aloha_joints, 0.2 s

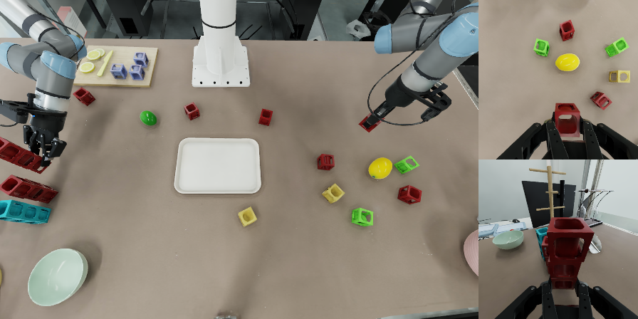R joints 31 -99 104 -62 56 97, 514 -576 96, 71 -41 -57, -50 -87 0, 45. L joints -55 -88 -114 -100 -125 -83, 430 508 156, 0 0 -100, 60 -80 0, 45. Camera 804 10 700, -41 7 -91, 5 100 5
[-0.966, -1.539, -1.981, -1.740, -2.189, -1.444, 0.52, 0.539, -1.727, 1.823, -1.084, 0.974, 1.695, 0.52]

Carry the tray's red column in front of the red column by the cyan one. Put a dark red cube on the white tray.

[-0.966, -1.539, -1.981, -1.740, -2.189, -1.444, 0.06, 0.545, -1.740, 1.830, -1.087, 0.981, 1.702, 0.06]
